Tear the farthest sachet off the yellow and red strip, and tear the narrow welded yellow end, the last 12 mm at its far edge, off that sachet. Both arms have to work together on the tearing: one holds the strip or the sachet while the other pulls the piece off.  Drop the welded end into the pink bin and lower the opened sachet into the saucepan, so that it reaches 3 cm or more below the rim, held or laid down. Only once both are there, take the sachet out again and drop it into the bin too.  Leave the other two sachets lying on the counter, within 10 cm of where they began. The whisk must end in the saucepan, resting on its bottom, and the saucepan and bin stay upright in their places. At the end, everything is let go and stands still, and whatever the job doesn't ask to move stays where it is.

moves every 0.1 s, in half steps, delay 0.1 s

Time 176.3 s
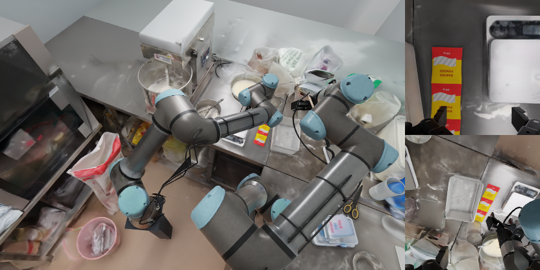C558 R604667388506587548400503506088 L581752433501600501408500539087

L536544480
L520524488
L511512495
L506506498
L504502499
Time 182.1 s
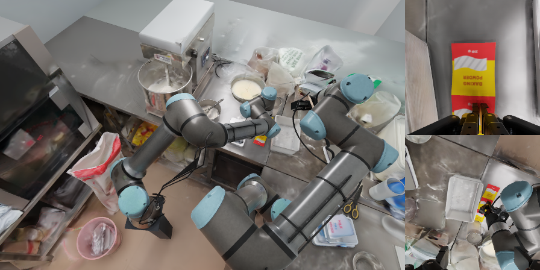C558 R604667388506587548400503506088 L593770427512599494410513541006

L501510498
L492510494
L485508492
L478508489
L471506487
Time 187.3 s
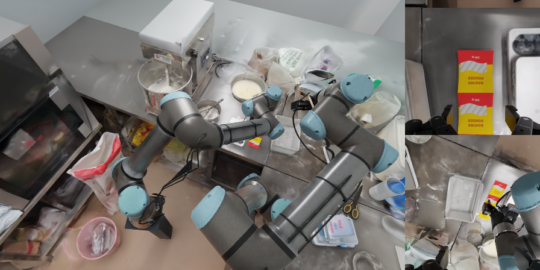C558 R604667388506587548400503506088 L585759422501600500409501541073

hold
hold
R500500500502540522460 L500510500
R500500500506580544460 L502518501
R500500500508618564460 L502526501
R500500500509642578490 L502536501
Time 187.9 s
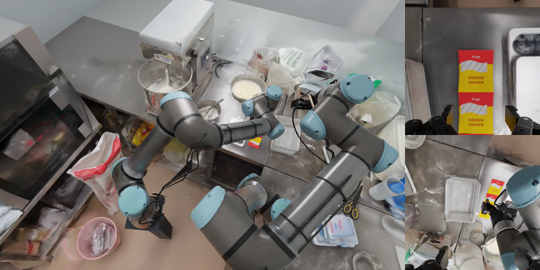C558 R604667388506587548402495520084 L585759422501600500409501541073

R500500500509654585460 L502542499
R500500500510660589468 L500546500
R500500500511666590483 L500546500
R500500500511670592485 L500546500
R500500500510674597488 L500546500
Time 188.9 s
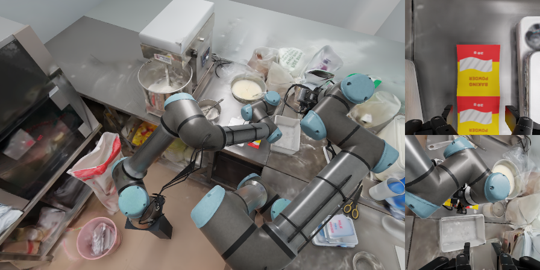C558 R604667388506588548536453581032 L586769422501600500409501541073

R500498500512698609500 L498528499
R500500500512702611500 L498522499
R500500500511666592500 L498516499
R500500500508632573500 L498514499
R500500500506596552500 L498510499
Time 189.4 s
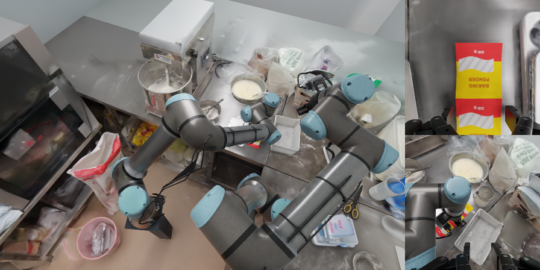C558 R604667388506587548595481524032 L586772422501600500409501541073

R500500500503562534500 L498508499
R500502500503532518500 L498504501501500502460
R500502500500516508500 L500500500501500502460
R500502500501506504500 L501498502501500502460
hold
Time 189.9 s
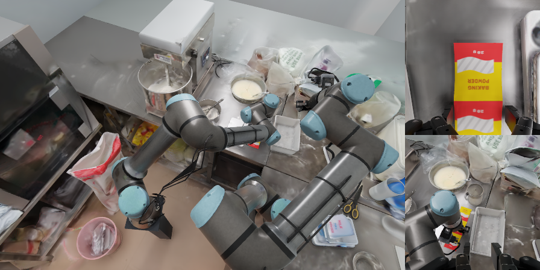C558 R604667388506587548600498491032 L585774422500600500409500541067

L502496501500500500460
L502498501500500500460
R500486500 L499474498500500494460
R500474500 L498452494499498488460
R500470500 L495444491496496472490
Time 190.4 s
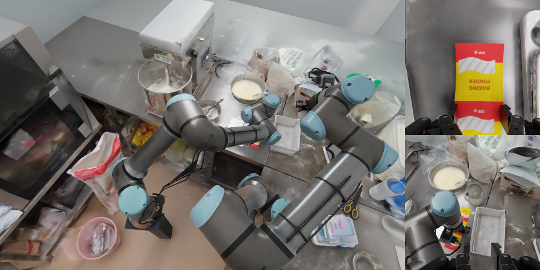C558 R604667388505587548600499490032 L586773422500600500409500541060

R500468500 L495442491494494458490
R500472500 L495450491494492448490
R500476500 L495454491494492441490
R500478500 L495458491495492437490
R500480500 L495458489495492437490
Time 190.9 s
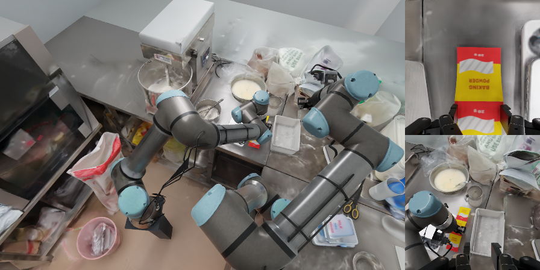C558 R604663388505587548600499490032 L585766421520598497410520538059

R500480500 L493458490494492435490
R500480500 L493458490492492436490
R500480500 L493456490492492436490
R500480500 L493456490492492436490
R500480500 L493458490493492440490
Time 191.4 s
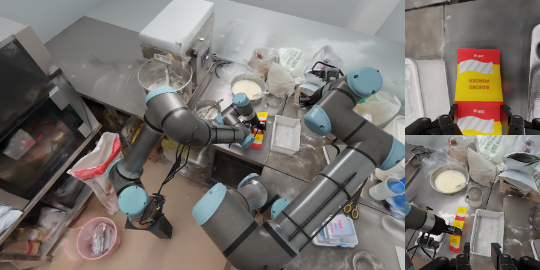C558 R604660388505587548600499490032 L585761419551586496420550533059

R500482500 L492462492495494443490
R500486500 L492474494497496459490
R500490500 L493484496497498474490
R500494500 L495490495498498486490
L495496497500498492490
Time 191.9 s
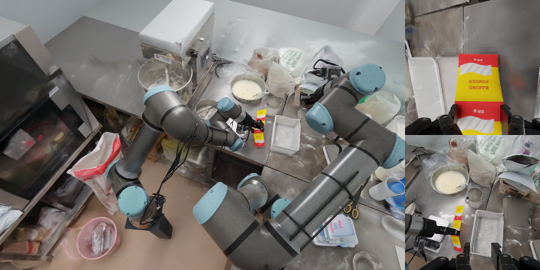C558 R604658388505587548600499490032 L584756418571570496434569529059

L498498499
hold
hold
hold
hold
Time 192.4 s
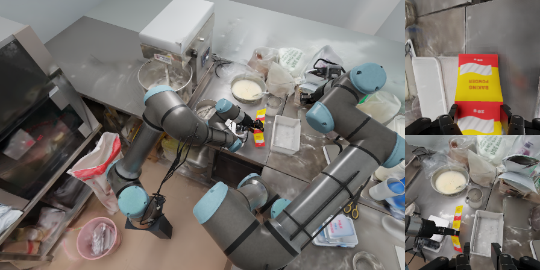C558 R604657388505587548600499491032 L584756418573568496435571528059

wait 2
R504508507499500502500
R510526528498498509500
R519556561497494518500
R527592598494492531500
R529634633493488541500
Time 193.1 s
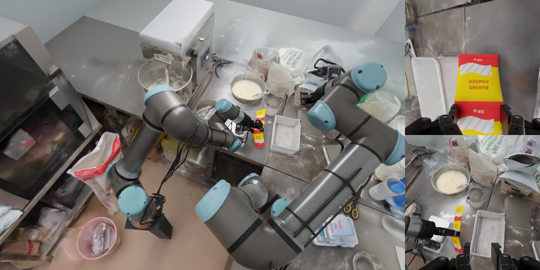C558 R605660391502588548600502492032 L584756418573568496435571528059

R526676659490486553500
R516716674488484561500
R507678637491488548500
R492700635488488553500
R473720628487490556500
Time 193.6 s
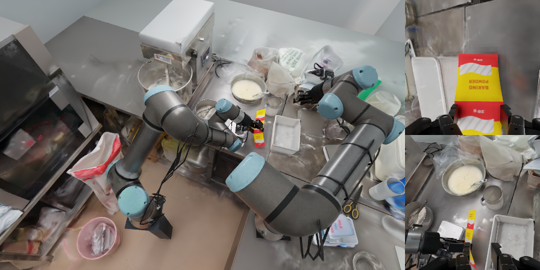C558 R609685413477587543596527498032 L584756418573568496435571528059

R476678598490492544500
R460702596487494549500
R445712586485494550500
R433724579484496552500
R425720567483496550500
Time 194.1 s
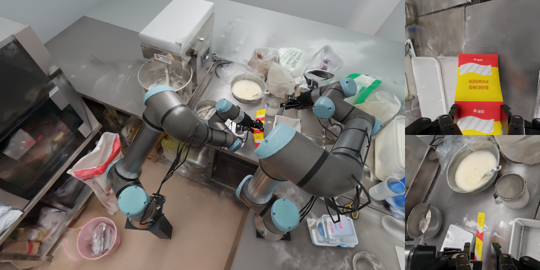C558 R605715429453581535586550499032 L584756418573568496435571528059

R429692549485498544500
R442648531488498532500
R459596518491498521500
R476556509495500512500
R487530504498500507500
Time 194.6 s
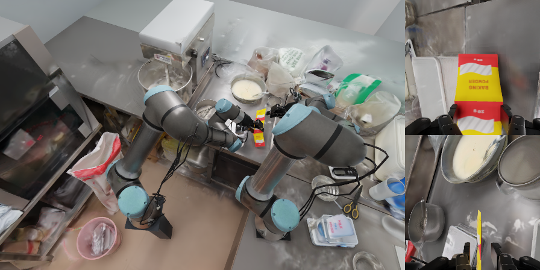C558 R596741436437572529574567497032 L584756418573568496435571528060

R492514502
R496508501
R498504501
hold
hold
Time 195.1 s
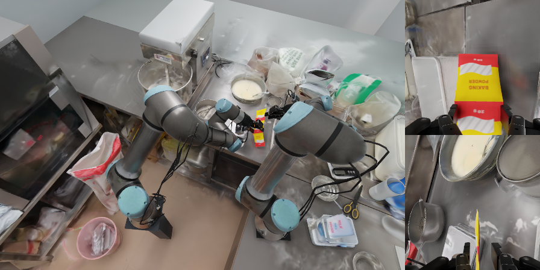C558 R594743437435571529573568496032 L584756418573568496435571528060

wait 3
R495502504
R490506507
R482510511
R479514514
R477518515
R477520515
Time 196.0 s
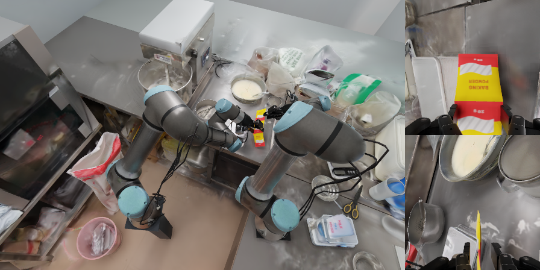C558 R593744438435571529573568496032 L584756418573568496435571528061

R477522513
R476524511
R478522510
R477522508
R483516507
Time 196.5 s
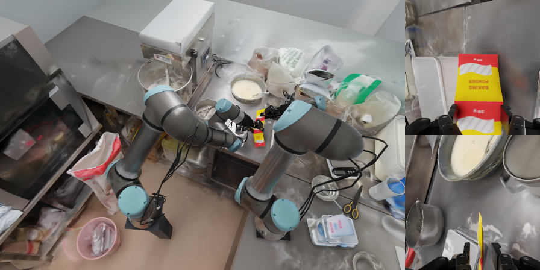C558 R589748440435571529573568496032 L584756418573568496435571528061

R489510505
R492506502500500500468
R494504502500500500468
R496504501500500500468
hold
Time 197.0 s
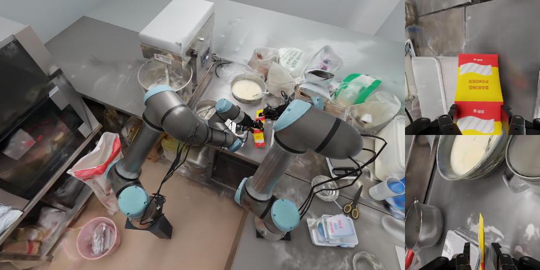C558 R588749440435571529573568496028 L584756418573568496435571528061

R498502501500500500476
R500500500500500500492
R501500504500500500495
R502498506
R503498512
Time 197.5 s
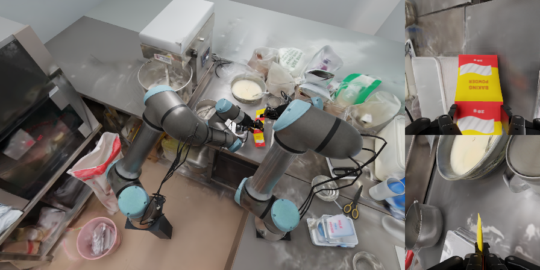C558 R588750441435571529573568496004 L584756418573568496435571528061

R505496517
R506488528
R508482537
R511466547
R513454554
R512460544
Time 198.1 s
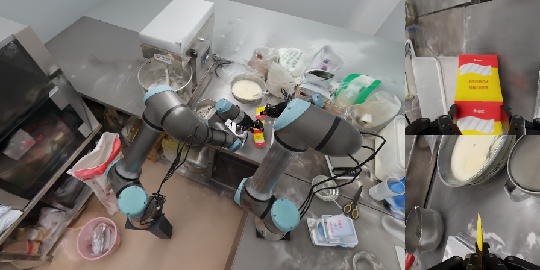C558 R588748445435571529573568496003 L584756418573568496435571528061

R509470531
R505482519
R503490510
R502494506
R502496501
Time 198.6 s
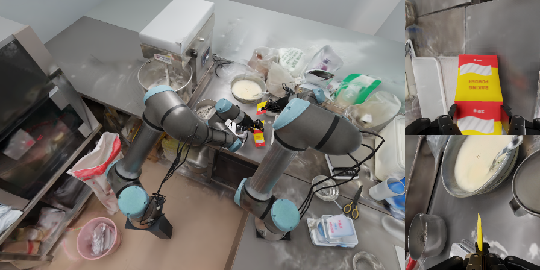C558 R589744449435571529573568496003 L584756418573568496435571528061

hold
hold
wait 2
L500502500500502506490
R504500499 L498504501501502512490
R504500499502498499497 L498510501503504524490
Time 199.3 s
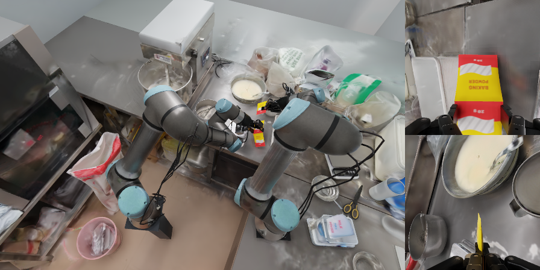C558 R590743449435571529573568496003 L584756418573569496435570529061

R506500498 L499514502504504536490
R505500496502496499497 L499518502505506546490
R507500496504494499497 L499520504505506555490
R507500496504494499497 L499522502507508560490
R509502495504494499497 L499522502507508562490
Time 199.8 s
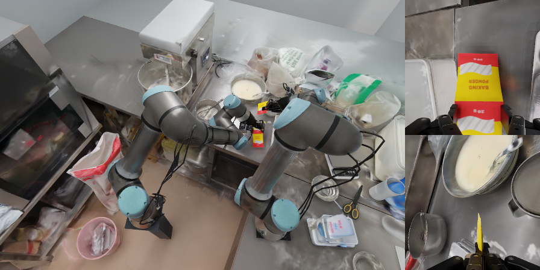C558 R590743449435570529573568498003 L584759419558581496424556531061

R510502497504494499497 L497522503508508564490
R510502497504494499497 L497520503508510564490
R510502497504494499497 L497520503508510564490
R509504495502494499497 L497526503508510564490
R509504495502494499497 L497526503506508559490
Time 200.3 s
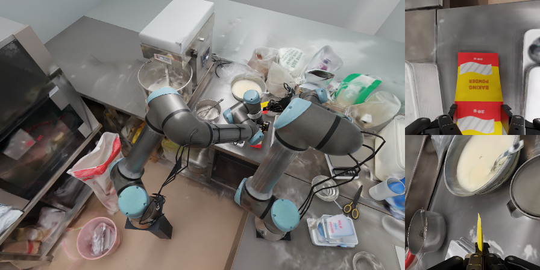C558 R592743448435570528574568502003 L584762419529596497411528537061

R509504495 L497526505505506555490
R509504495504496499497 L498528507504506543490
R509504495504496499497 L501532510502504531490
R509504495504494499497 L501536512502502520490
R509504495504494499497 L504538513501502512490
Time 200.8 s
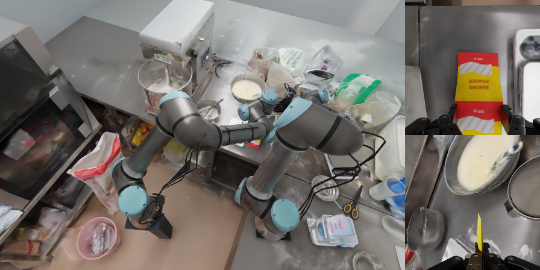C558 R593743448434570528574567505003 L584765420504600499408504540061

R509504493502494501497 L504540513502500506490
R509504495502494499497 L504540513
R509504495502494499497 L503538510
R509504495504494499497 L502534508
R509504495 L500526506
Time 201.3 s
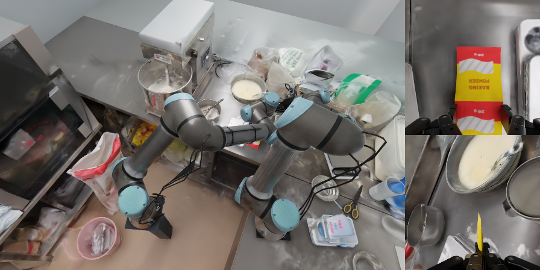C558 R595743447434570527574567509003 L585770422500600500409500540061

R507504496 L499520504
R508502498502496499497 L499514502501500502514
R506502498 L497512503501500502512
R504486499 L497478503501500502512
R504470499 L499442502500500500512
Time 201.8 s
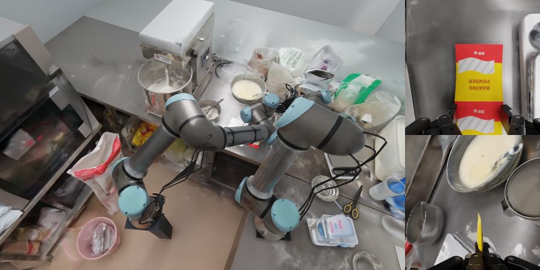C558 R596743446433570527574566511003 L585772422500600500408500540062

R502448499 L488396501501504498508
R502428499 L478358502503508495500
R496416499502498499497 L447344502507518488494
R491408498504496499497 L418346504510526483494
R476404494508488500497 L391356504513534480491
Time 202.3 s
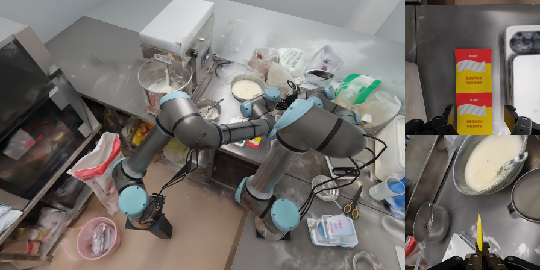C558 R596736446433570526574566512003 L582759423502600501410501543071

R476426496508490500497 L409392503512528482491
R463426494512484499497 L399396503513530480495
R443424489520474497497 L393398503514532477491
R425416484526464495497 L379390505516536475495
R405408481531456493497 L368382504517540472490
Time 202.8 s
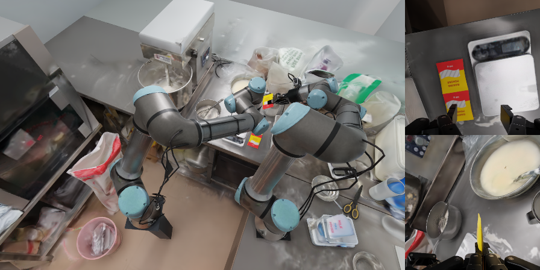C558 R592723445432569525573565521003 L568742424513599507418506558062

R423428484526464495497 L397406502513532480491
R416426482528460494497 L392404501515534479495
R412424481529458494497 L390402502514534477490
R400416478533452493497 L378392503516538475495
R392408476537448492497 L368382504517542472491
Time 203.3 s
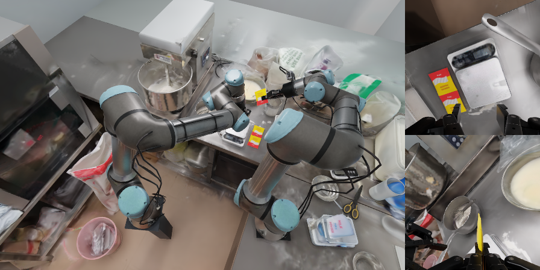C558 R580712443429567521568558545003 L551727425526596511432510572052

R414428481529460494497 L397408502513532480491
R412426481529458494497 L392404501514534477495
R409424480531458493497 L390400502514534477491
R400416478533452493497 L382388502516538475495
R392410476538448494497 L381372504517542472491
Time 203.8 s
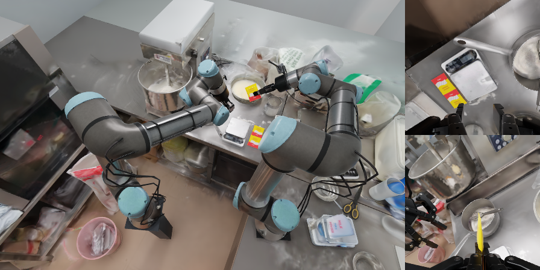C558 R566700439427567515557546569003 L534712426539591511448512584043

R387406474538446494497 L383360504519544472492
R411428479529458494497 L411388502514534477494
R411426479529458494497 L424378505516534477494
R409424480531458493497 L436364508516536477500
R400416478533452493497 L449344510518538474500
